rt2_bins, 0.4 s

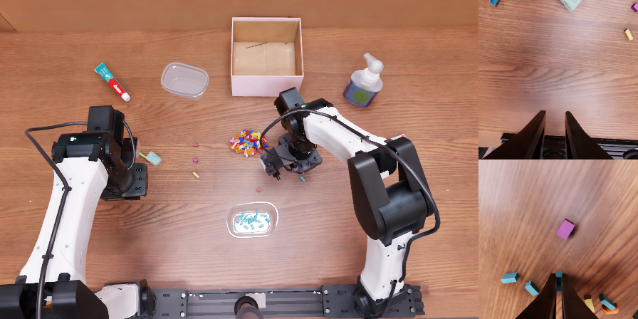R 333 -117 13, -4 -2 -100, 90 44 -4, 4. L 230 260 140, -1 -1 -100, 4 -100 1, 19. Camera 24 31 909, 34 0 -94, -2 -100 0

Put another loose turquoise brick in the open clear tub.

0 126 127 149 131 121 128 251 128 128 128 128 128 128 200
